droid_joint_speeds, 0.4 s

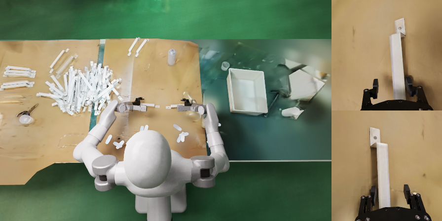R joints 14 32 -17 -79 -31 -12 55, 495 -196 35, 44 51 -74, 85 3 53, 53. L joints -35 38 54 -75 13 -1 -39, 510 127 36, 41 -53 -74, -85 7 -52, 53. Camera 11 -50 1308, 32 -1 -95, -2 -100 0

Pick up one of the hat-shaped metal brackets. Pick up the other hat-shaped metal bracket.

[0.02, -0.01, 0.00, 0.03, 0.00, -0.01, 0.00, 0.27, -0.01, -0.01, 0.00, 0.03, 0.00, -0.01, 0.00, 0.26]
